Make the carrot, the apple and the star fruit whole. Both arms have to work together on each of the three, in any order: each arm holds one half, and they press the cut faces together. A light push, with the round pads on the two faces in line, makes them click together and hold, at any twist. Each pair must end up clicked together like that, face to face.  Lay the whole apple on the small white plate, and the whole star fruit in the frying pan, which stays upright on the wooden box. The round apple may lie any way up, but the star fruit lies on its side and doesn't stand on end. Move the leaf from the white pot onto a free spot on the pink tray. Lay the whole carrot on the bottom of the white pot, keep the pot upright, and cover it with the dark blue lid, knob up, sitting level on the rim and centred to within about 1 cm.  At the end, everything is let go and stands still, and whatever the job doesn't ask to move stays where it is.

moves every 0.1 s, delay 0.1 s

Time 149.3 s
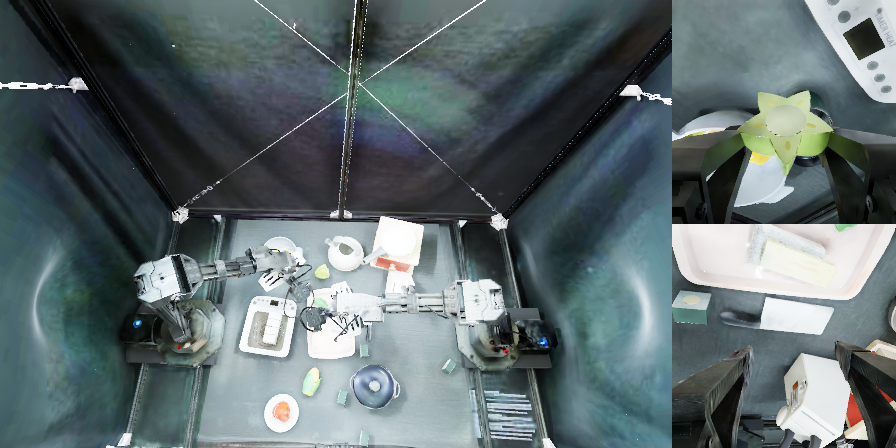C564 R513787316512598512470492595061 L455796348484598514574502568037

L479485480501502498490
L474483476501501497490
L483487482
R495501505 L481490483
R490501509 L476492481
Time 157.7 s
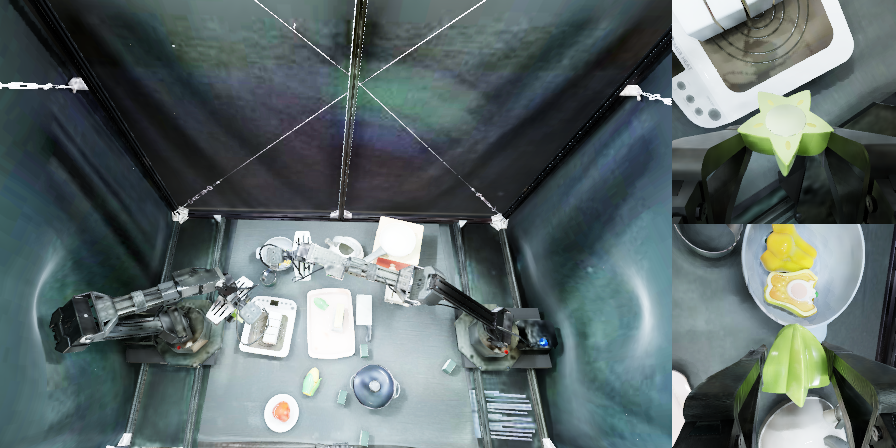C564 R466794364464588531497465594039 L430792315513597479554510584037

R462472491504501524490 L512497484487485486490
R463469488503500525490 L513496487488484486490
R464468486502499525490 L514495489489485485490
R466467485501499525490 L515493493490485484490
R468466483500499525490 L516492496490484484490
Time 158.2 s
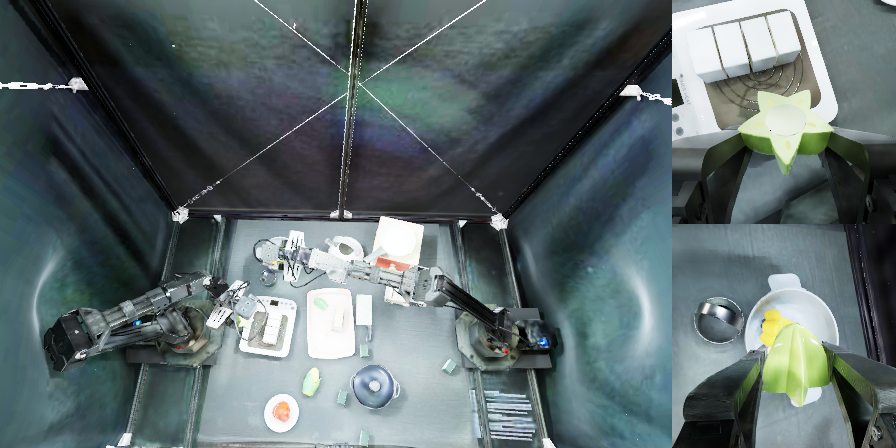C564 R452784363438570535513465593039 L436790309540586470539514591037

R470464481499498525490 L517491499491483484490
R471464478498496524490 L517490501492483484490
R474462476497496524490 L516489505493483484490
R477462474497495524490 L515488507493484484490
R479462471496494524490 L514487511494483484490
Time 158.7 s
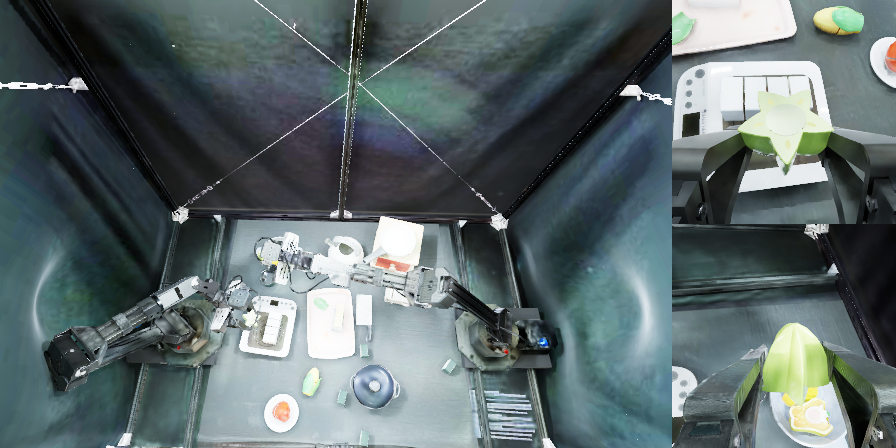C564 R442772357417547531522475594039 L443784310567570474520516597037

R481461469496494524490 L513487513495482484490
R485461468494493524490 L511486516496482484490
R488461466495492524490 L509486517496482484490
R491461466494491523490 L507483520497482485490
R494462465493491523490 L505479522497483486490
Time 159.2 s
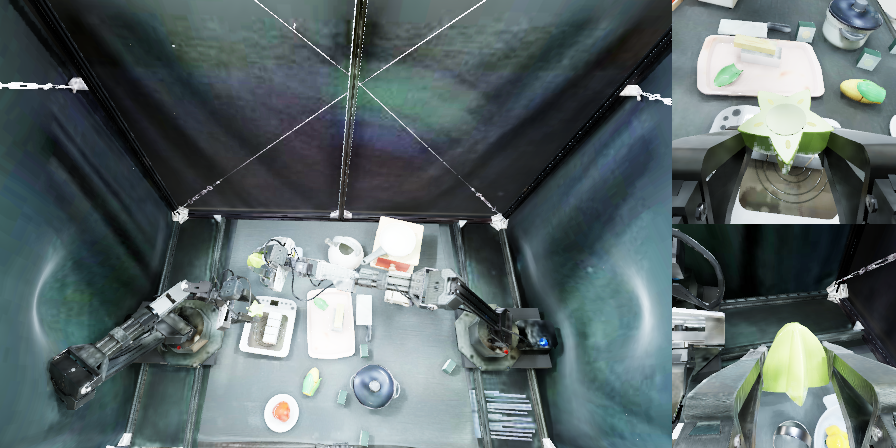C564 R437759348404519521520491598039 L448777317586551491499518598037

R497462463492490522490 L503473519498488490490
R500462461492489521490 L501468515499493494490
R503466464493490519490 L501472509499497497490
R504472468494491515490 L500480506
R504476473495492513490 L500487505
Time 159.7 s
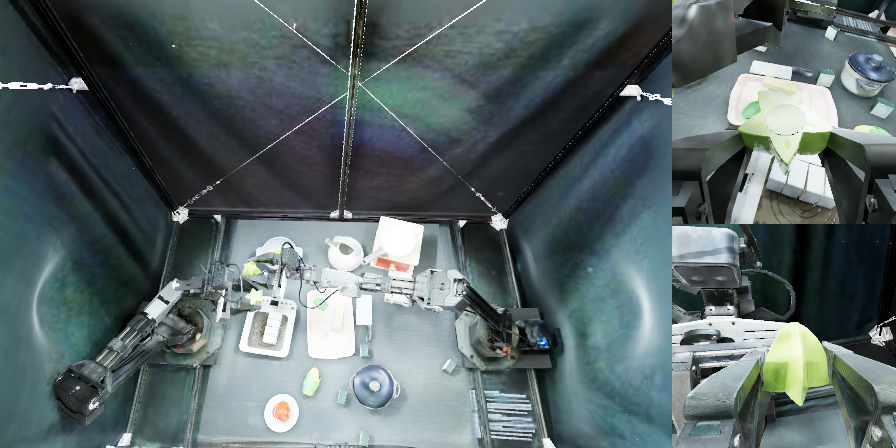C564 R438748336401493508508508599039 L448767322590543500491520598037

R503482479497494509490 L500492504
R503488481498495507490 L500496504
R503489482498495506490 L501497503
R503489481497495506490 L501498503
R503491481498495506490 L501498503
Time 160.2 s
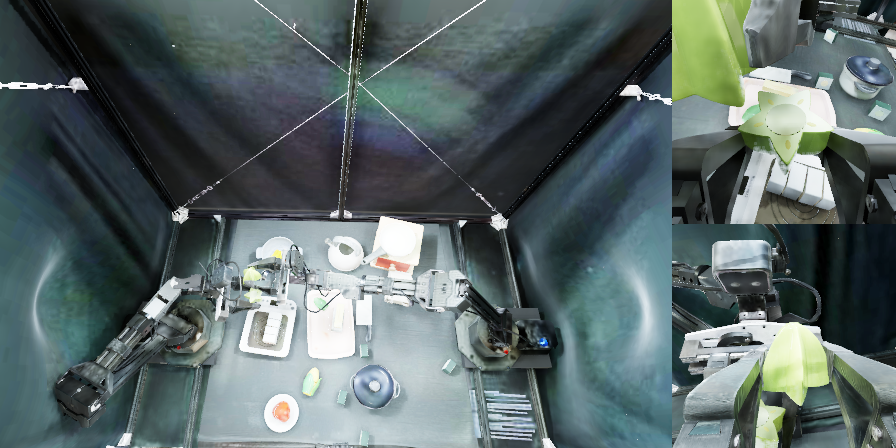C564 R440745332401484503501513599039 L448765322590543500491520598037

R502493482499496505490 L501498502
R502496483499496505490 L500499502
R502498484498496504490 L500499502
R501500487498497503490
R500499488
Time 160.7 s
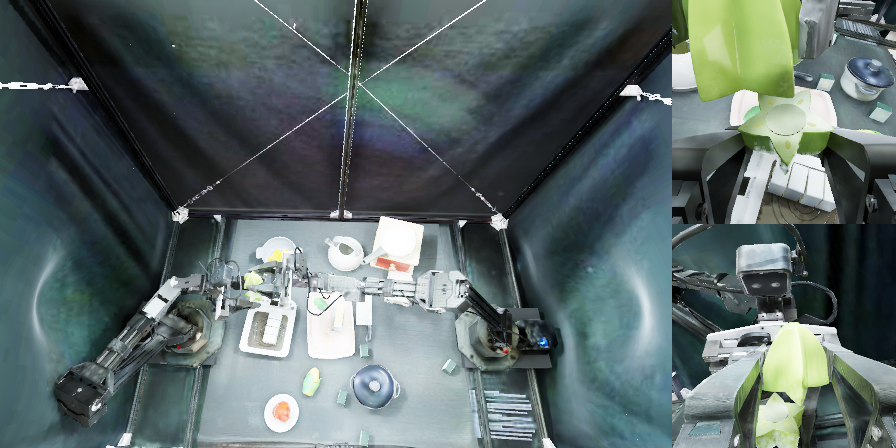C564 R441744329402479499496515599039 L448765323590543500490520597037

R499501489
R499500490
R499499491
R499500491
R499501492
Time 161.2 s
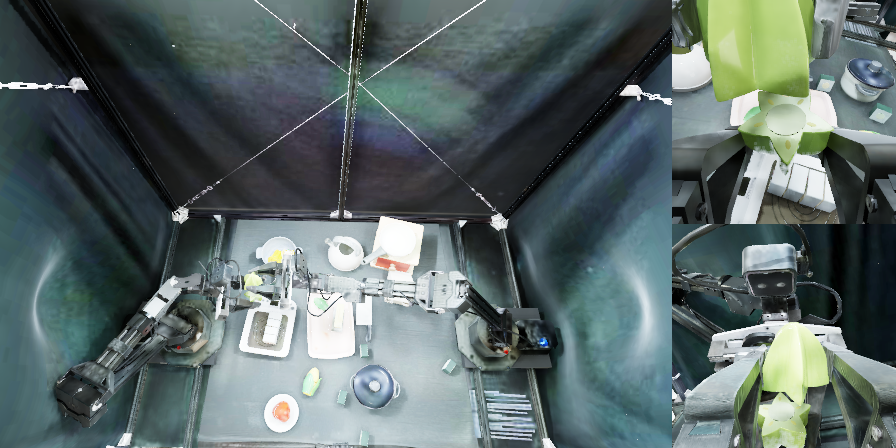C564 R441744328402478499495516599039 L448765323590543500490520597037

R500500496
hold
hold
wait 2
R500502500500500499490 L500498500500500501490
R500505499500500498490 L499496501500500502490
